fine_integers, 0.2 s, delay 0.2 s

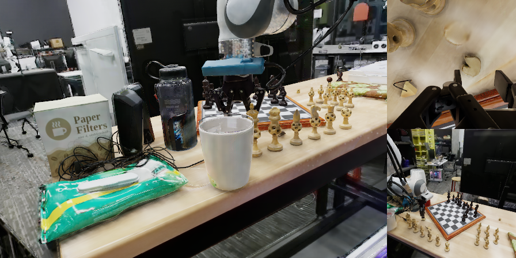R 434 158 48, 0 0 -100, 82 58 0, 47. Camera -72 584 266, 83 -46 -33, -51 -85 -9
43414,15769,4778,-14460,-27862,-7,4663

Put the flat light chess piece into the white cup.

42966,15752,2679,-14466,-27871,4,4585
